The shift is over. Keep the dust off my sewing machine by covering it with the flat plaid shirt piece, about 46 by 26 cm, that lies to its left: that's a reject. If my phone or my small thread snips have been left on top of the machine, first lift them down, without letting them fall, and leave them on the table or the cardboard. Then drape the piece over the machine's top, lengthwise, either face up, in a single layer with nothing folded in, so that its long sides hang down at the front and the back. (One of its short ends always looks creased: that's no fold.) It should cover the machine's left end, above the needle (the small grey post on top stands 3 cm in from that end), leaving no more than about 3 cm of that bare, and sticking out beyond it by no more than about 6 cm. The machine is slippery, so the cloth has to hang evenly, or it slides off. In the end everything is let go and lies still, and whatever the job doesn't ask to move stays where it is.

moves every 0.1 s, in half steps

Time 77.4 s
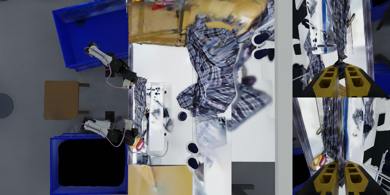C589 R487931199561577516579438499007 L484937287547578459416553505009

R502504500 L526462493493498478492
R502506502 L522464493493498480492
R500506502 L516470493493498484492
R500504502 L512474493493500488492
R498504502 L506480492494502492492
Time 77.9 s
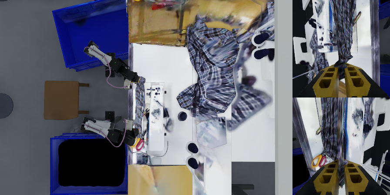C589 R487932199561577517578438499007 L487934287554574460420560502009

L503486490496502496492
L500488492
L500490492
L500490492
L500490492
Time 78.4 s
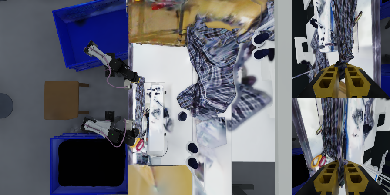C589 R487932199561577517578438499007 L487933287555573461421561502009

L500492492
L498494492
L498498492
L498498492
L498498492
